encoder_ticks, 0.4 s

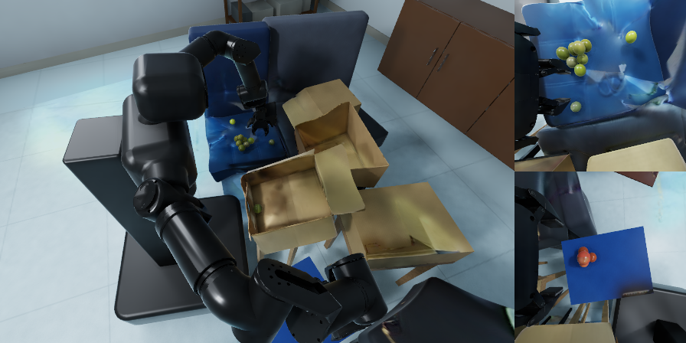R joints 61 -115 -26 -87 59 -56 10, 352 -483 215, 0 0 -100, -3 100 0, 105. L joints 77 153 0 -87 -133 -1 16, 408 416 93, 2 11 -99, 97 -25 0, 52. Camera 110 -566 1126, 17 57 -80, 96 -28 0
2743,743,1747,1062,2721,1415,2166,105,2922,3784,2047,1057,530,2033,2232,52

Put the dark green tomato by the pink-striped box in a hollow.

2743,743,1747,1062,2721,1415,2166,105,3051,3855,2117,1256,536,2046,2298,53
